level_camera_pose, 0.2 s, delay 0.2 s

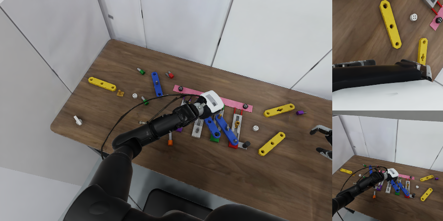R 537 671 208, -26 94 24, -26 -31 91, 47, tips -49 124 171, -44 188 168, -39 122 101, -55 121 97, -76 122 92. L 171 751 343, -5 100 -2, 91 6 41, 30, tips 29 132 176, 27 178 174, 27 120 107, 46 120 106, 67 124 106. Camera 807, 0 90 44, 100 0 0
R634668302474594524474469591047t500500500i500500500m500500500r500500500l500500500 L543688336495600498591506541030t500500500i500500500m500500500r500500500l500500500

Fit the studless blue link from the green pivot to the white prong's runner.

R634668302474594524474469591045i500501500 L543689337496600497591505540013
